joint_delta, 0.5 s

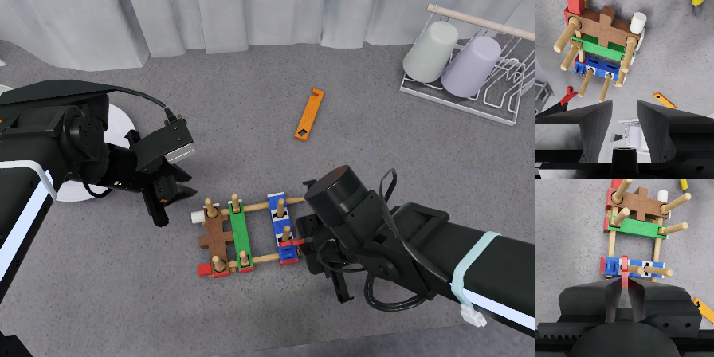R joints 26 90 41 -15 -7 115, 282 -90 142, 30 30 -91, 95 -1 31, 7. L joints -9 125 100 -57 38 65, 411 58 170, -7 -62 -78, 97 13 -19, 28. Camera 157 6 756, 36 -11 -92, -29 -96 1

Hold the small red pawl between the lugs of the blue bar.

R479537473552479523493 L500500500500500500501
